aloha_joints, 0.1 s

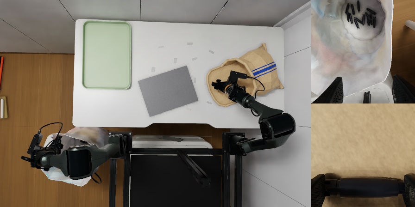R joints 17 109 -39 -54 15 81, 320 -254 19, 35 -8 -93, -20 -98 1, 71. L joints 97 99 -51 5 41 20, -47 609 95, -9 11 -99, 95 -29 -12, 44. Camera 160 190 1116, 4 -6 -100, 2 -100 6
[1.697, 1.722, -0.889, 0.083, 0.720, 0.349, 0.44, 0.292, 1.900, -0.684, -0.946, 0.260, 1.407, 0.71]

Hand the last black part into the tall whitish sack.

[1.595, 1.682, -0.859, 0.013, 0.787, 0.344, 0.44, 0.295, 1.866, -0.690, -0.835, 0.286, 1.294, 0.30]
